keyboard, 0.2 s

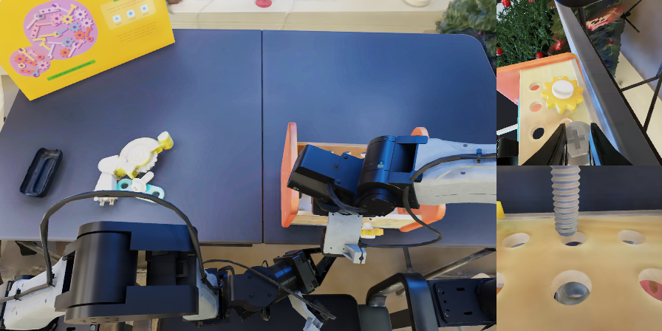R 163 596 258, 2 93 38, -100 0 4, 32. L 157 643 165, 88 13 46, -24 95 20, 20. Camera 670, 1 88 48, 100 -1 0

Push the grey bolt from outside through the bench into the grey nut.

R> w2 x11 L> a1 r3 s2 q2 l1 x20
